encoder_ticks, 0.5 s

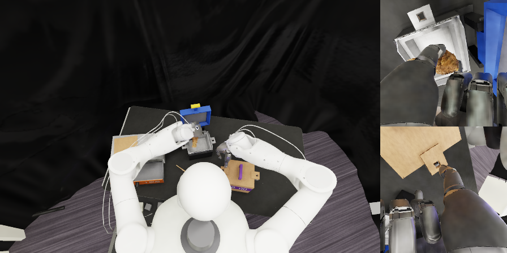R joints 101 -48 -20 103 -72 40 -16, 390 -141 170, -41 -9 -91, -87 -26 42, 55, tips -47 -66 205, -45 -133 203, -23 -72 106, -6 -78 95, 15 -80 89. L joints 89 -23 -11 73 -133 20 14, 555 27 135, 27 21 -94, 61 -79 0, 28, tips -44 81 198, -44 123 200, -18 76 104, 0 81 93, 21 83 87. Camera 10 32 1243, 48 1 -88, 2 -100 0
3195,1500,1825,3217,1225,2507,1870,55,-47,-66,205,-45,-133,203,-23,-72,106,-6,-78,95,15,-80,89,3058,1784,1922,2879,531,2277,2208,28,-44,81,198,-44,123,200,-18,76,104,0,81,93,21,83,87

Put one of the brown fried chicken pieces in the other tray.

3195,1500,1825,3217,1225,2507,1870,57,-47,-66,205,-45,-133,203,-23,-72,106,-6,-78,95,15,-80,89,3068,1824,1854,2832,569,2218,2193,0,-45,80,198,-44,123,200,-18,76,104,0,81,93,21,83,87
